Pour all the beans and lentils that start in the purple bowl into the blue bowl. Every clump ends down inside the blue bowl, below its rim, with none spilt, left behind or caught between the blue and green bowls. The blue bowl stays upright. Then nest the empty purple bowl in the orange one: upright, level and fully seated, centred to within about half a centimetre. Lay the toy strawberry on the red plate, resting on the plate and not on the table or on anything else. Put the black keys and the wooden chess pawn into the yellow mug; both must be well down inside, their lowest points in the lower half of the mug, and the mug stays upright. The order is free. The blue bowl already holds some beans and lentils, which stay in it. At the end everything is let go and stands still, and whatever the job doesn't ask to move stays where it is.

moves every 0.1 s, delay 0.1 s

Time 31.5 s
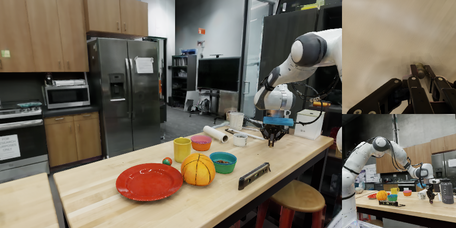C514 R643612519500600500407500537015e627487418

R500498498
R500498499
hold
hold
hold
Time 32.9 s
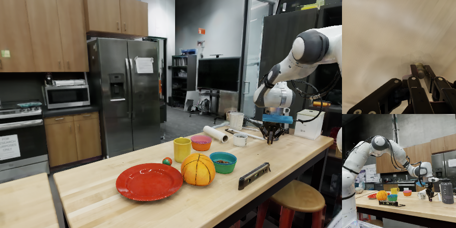C514 R640607520499600502407499535015e626484415

R443459476497498499490
R435459471497498498490
R431463468497498497490
R430467467497498497490
R430472468497498497490
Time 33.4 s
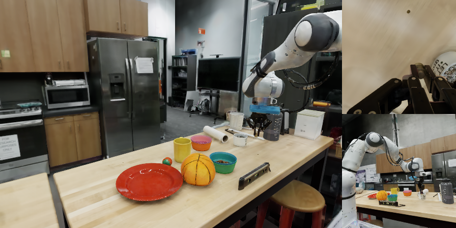C514 R615593513497600502405497530015e620476405

R431476469497498497490
R430480470497498497490
R430482471498498496490
R429484472498498496490
R429485473498499496490
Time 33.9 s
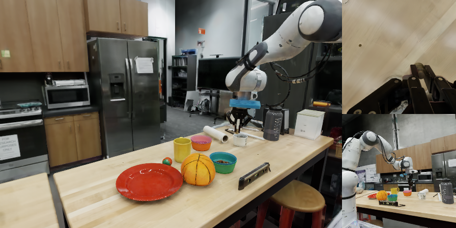C514 R585585502496600501403496523015e615471396

R430485474498499496490
R430484476499499495490
R429483479499498495490
R428483481499498495490
R427485483499498495490
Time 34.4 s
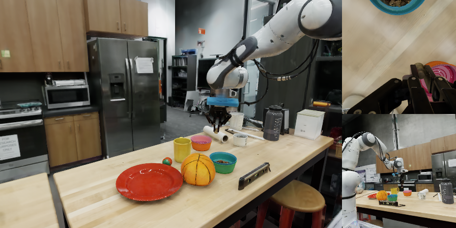C514 R555581490496600501402496517015e609470392

R427488485499499495490
R428495488499499495490
R429501491500499495490
R440507496500500495490
R450511500500501495490
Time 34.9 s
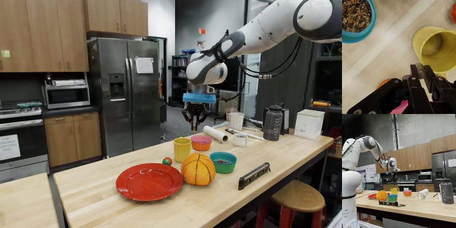C514 R526576479496600500401496511015e602472391

R468513505499502495490
R481513509499502495490
R492510511500503495490
R498506511500503495490
R500503510500504495490
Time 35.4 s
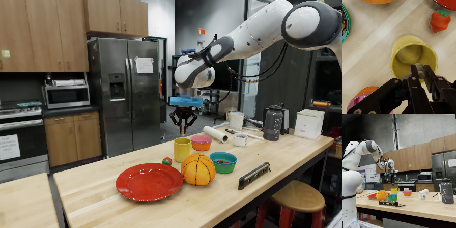C514 R515579477496600500400496508015e596476393

R501502509500504495490
R501502508500503496490
R501503508500503496490
R500503507500503497490
R499502506500502498490
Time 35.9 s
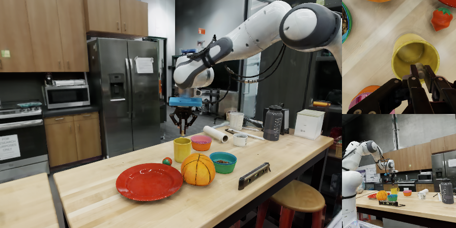C514 R515579478499600500401499510015e595477394

R499500504
R499499502
hold
hold
R502499499
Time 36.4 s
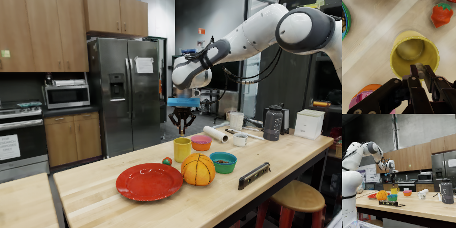C514 R514580479500600500401500512015e593479396

R502500499
R502500499
R501500498
R501500498
R501500498
R501500498
R502500499
R502503499
R501507499
R501515499
R500522500
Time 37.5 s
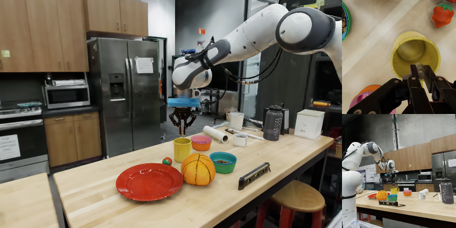C514 R515581479500600499401500512015e593479396

R499530502
R497537504
R496538505
R496536506
R495529506
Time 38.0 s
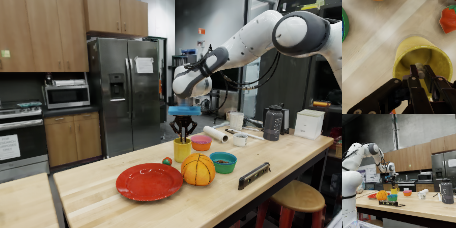C514 R516591478501600498401502512015e592481398

R495522506
R496514506
R496509506
R496506505
R496505505
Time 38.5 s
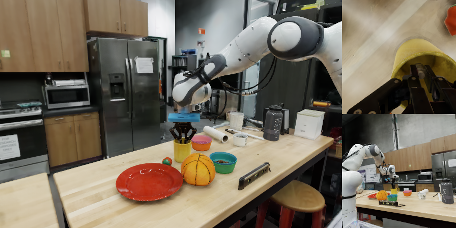C514 R516597478501600498401502512015e590483399

R496504505
R496504505
R496504505502500501514
R496505505502500501509
R497505504502500501509
R498504503
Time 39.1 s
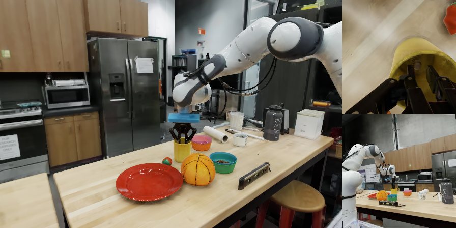C514 R515597478500600499401501512023e590484399

R499502502
hold
hold
hold
hold
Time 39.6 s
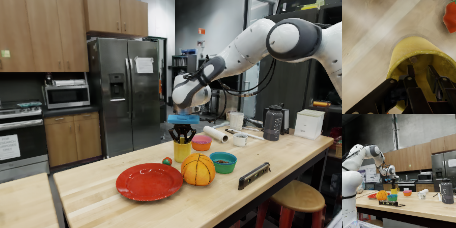C514 R515599479500600500401500512024e590484400

hold
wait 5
R500495500
R500491500
R500480500
R501471499
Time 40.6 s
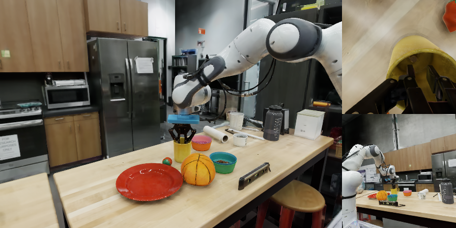C514 R515598479500600500401500512024e590484399

R499461494499501499500
R497454489498503499500
R488457479498507499540
R480462471498511499540
R472481463498514498540
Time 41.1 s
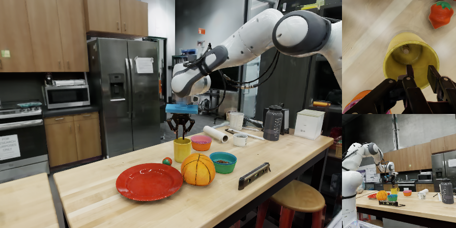C514 R512585478498600502401498515031e591480396

R467497458498516498534
R469518461498516498524
R474532467498515498515
R483543478498511498505
R489548489499508499500
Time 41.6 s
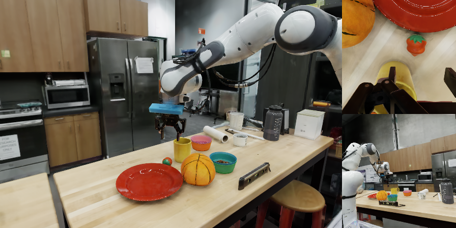C514 R500585463499600501405499531070e588480391

R495541497500506499500
R498532500500504500500
R499519501500503500500
R499509500
R499504499
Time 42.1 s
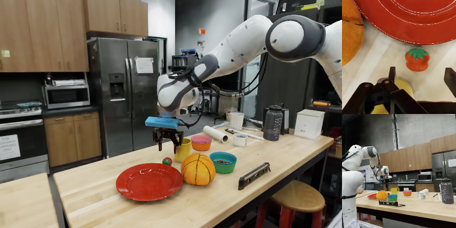C514 R498597461500600500406500535070e584484393

R499502499
R499502499
R499503499
R499503499
R500503500
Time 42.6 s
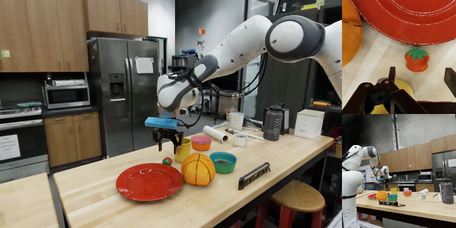C514 R498597461500600500407500537070e584484393

R500502500
hold
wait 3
R500503500
R499506501
R499513501
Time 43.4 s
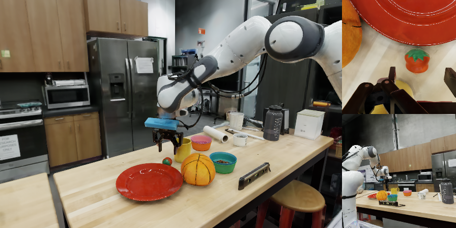C514 R498598461500600500407500537070e583485393

R498519501
R498524502
R498527502
R498526502
R499523502
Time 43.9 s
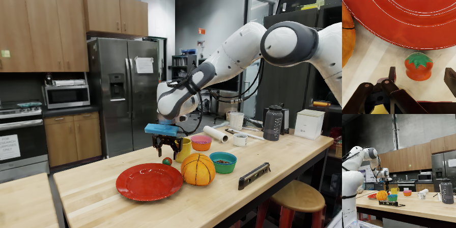C514 R497606461500600500407500537070e581487395

R499516501
R499510501
R498505501
R498502501
R498501501
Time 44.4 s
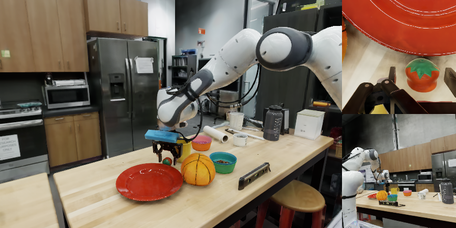C514 R497611462500600500407500537070e580490396

R498500501
hold
R498500501
R498501501
R498501501
R499501501500500500460
R499500501500500500460
R499500501500500500460
R499500500500500500460
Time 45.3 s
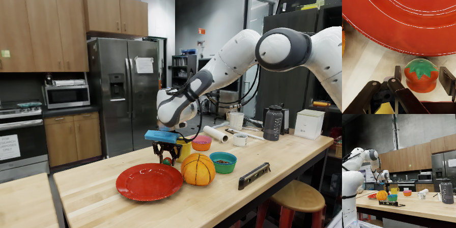C514 R497612462500600500407500537052e579491396

R500500500499500500460
R501501499499500500460
R501500499499500500460
R501500499499500500460
R501496499
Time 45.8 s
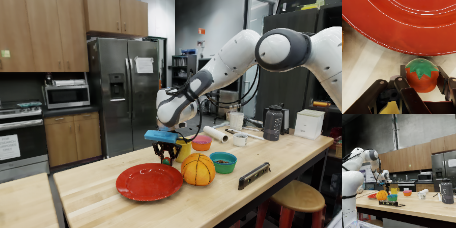C514 R497612462500600501407500537044e579491396

R501492499
R501482499
R501472498
R500462490499496500490
R498455482499493499490
R493457466499486499490
R489461454498480499490
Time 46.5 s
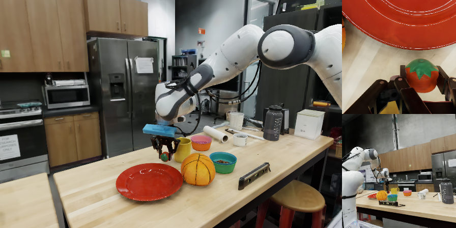C514 R494604462499600501406499535044e580488395

R485474440499473498490
R484485432499468498490
R488499435500468498490
R492508442501470497490
R498516459501476498490
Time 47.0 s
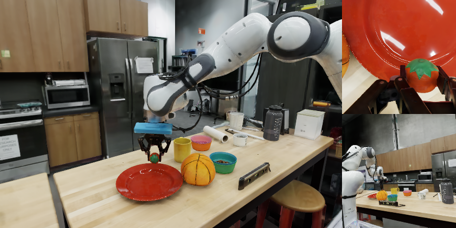C514 R484598441499600499400499505044e580484388

R501521473502481499490
R503524487502488500490
R504526496502492500490
R504522500502494500490
R504516501502495500490
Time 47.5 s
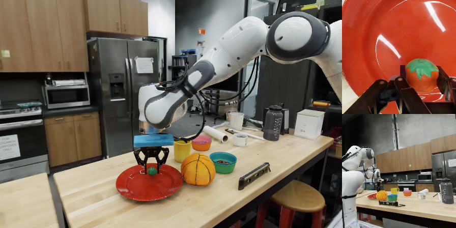C514 R483606431501600498401500489044e578485387

R503509501502496501490
R503504502502496501490
R503501502502496501490
R504500501502496500490
R504500501502496500490
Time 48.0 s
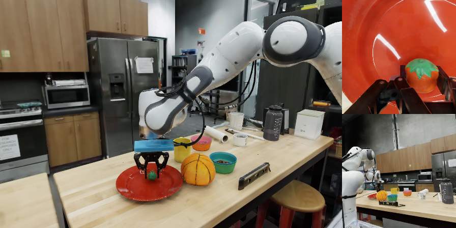C514 R483610431500600498401500489044e577487388

R504500501502496500490
R504500501502496500528
R504500501502496500528
R504500501502497501528
R503499500501498501521
R503498499501499500511
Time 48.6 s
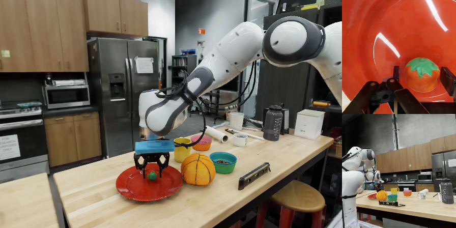C514 R483611432500600500401500486065e577487388

R503496499
R502496499
R502496499
R502497499
R501498499
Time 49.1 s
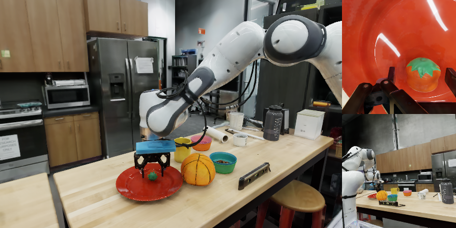C514 R483610432500600501401500485072e577487387

R501500499
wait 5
R499495501
R499491501
R501478501
R504466501
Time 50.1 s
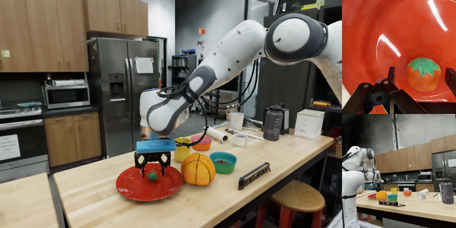C514 R484609432500600501401500485072e578485387

R513449502499503499471
R521437503499504499471
R535432505498506499473
R547431505498508500484
R560442505497510500494
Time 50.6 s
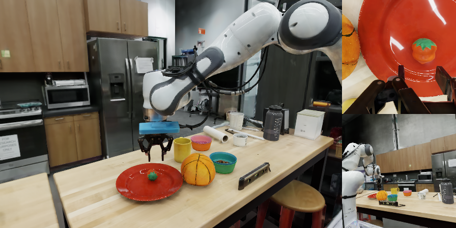C514 R488591436500600503401500488045e586478384

R569452506497512500500
R578469507497513500500
R584481508497514501500
R587491509496515501500
R588495510497515502500
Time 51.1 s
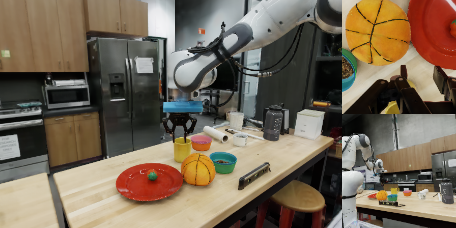C514 R514576443502600503400502503042e603467377

R585498512498515503500
R583500512498514504500
R580503513499514505500
R579506514499513505500
R577511515500513505500
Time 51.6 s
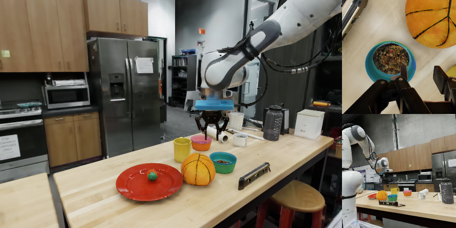C514 R547577451504600501403504523042e617461370

R576514516500513505500
R576516517500513504500
R576517519501512504500
R576517521501512504500
R577517523502512503500
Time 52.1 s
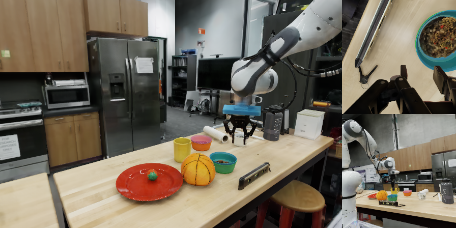C514 R578584458503600499409503541042e625460368

R576519524502512503500
R575520524502512502500
R566521523502510501500
R557523523501508501500
R541520521501506501500
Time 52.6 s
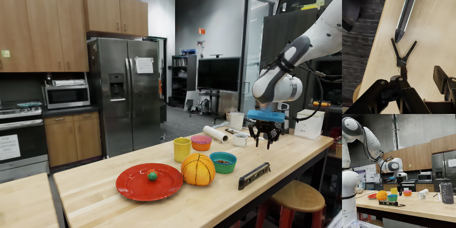C514 R607592464501600499417501556042e629460370

R528517519501504501500
R514510517
R505505515
R501501514
R500499514
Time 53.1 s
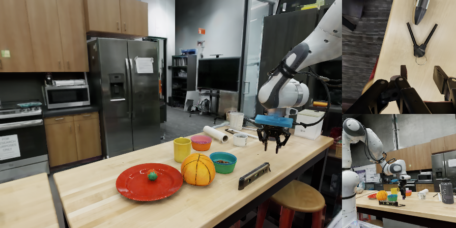C514 R617597466502600499420502560042e628461374

R500498514
R500498514
R500499512
R500500509
R500501505
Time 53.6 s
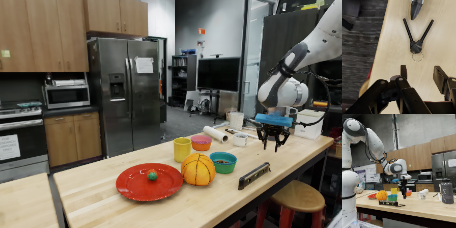C514 R617597469500600500420500560042e628461375

R499501502
hold
hold
R499499499
hold
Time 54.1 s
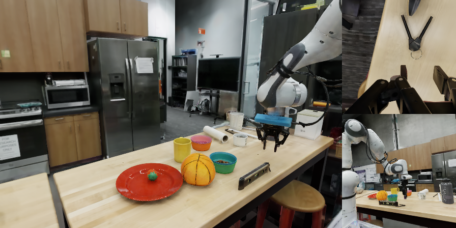C514 R617597470500600500420500560042e627462376

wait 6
R498502497
R497506496
R495515493500499500500
R493524490
R493533489
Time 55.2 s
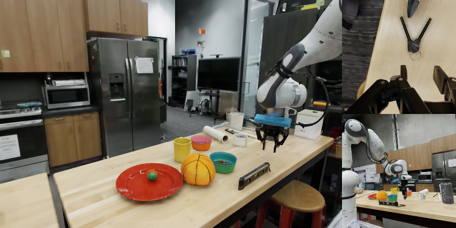C514 R616598469500600500420500560042e627462377

R493539489
R495539492500498499500
R497536494
R498528496
R499521498
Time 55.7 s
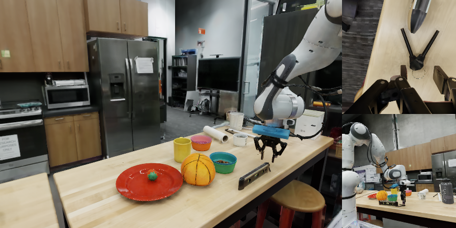C514 R614609466500600500419500559042e623464383

R499514499
R499510499
R499507499
R499505499
R499504499
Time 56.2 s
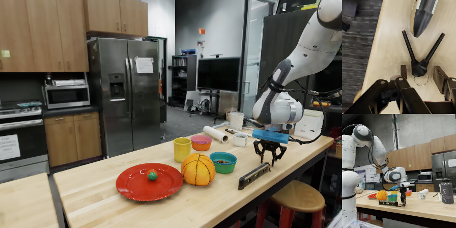C514 R614613466500600500419500559042e621465386

R499504499
R499504499
R500504499
R501502500
R502501500
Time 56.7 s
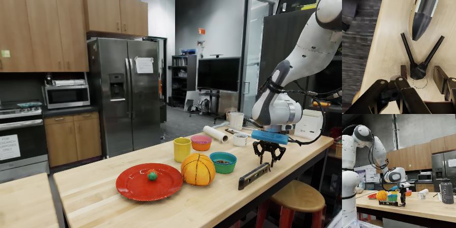C514 R613614466500600500419500558042e620465387

R502501500500500500492
R502501500500500500492
R501502499499500500487
R501500497499500500493e501499499
R500500497499500500467
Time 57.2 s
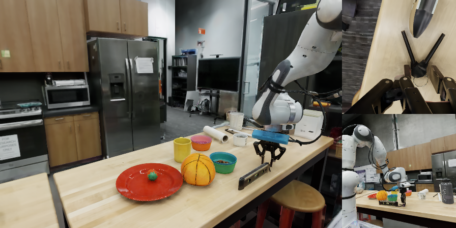C514 R614614466500600501419500558030e621465386

R500500497499500500473
R500500497499500500473
R500500497499500500473
R500500497
R500500497
R500500497
R500500497
R500500497
R500500497
R500500497
R500500497
R500500497
R500500497
R500500497
R500496497
R500492497
R500480497
R500468497
R500450496
R501436495
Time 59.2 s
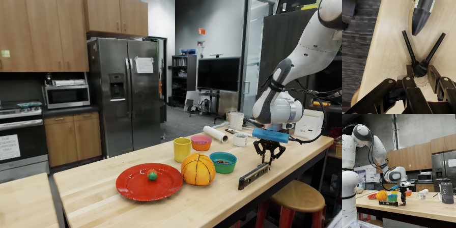C514 R613611467500600501418499557027e622464384

R499429495500502499490
R497427494
R487434494502503496490
R478441495504503494490
R463453498507503491490
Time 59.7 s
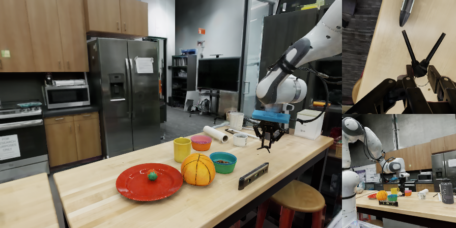C514 R610590468499600503418498557027e629460370

R452461501510503489490
R444468504512503487490
R440472506513504487490
R439473509514504486490
R439474511514504486490
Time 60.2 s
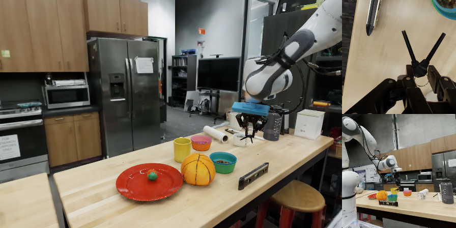C514 R589578469509598518417498556027e628459364

R440475514515505486490
R439477517515505486490
R438477520516505486490
R437477521516505486490
R436478523517505486490
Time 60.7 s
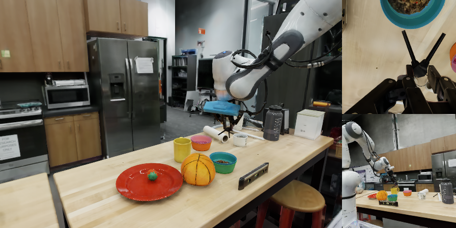C514 R564570471522591535417499556027e620461367

R435478524517505486490
R433480525518505486490
R431482525519505486490
R431486526519505487490
R431489526519505487490
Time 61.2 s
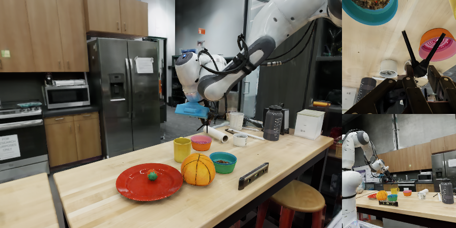C514 R540564474535579550417502556027e607466378

R439498525518505489490
R446506523517505491490
R461513520514505493490
R472516518512505495490
R484512515510504496490
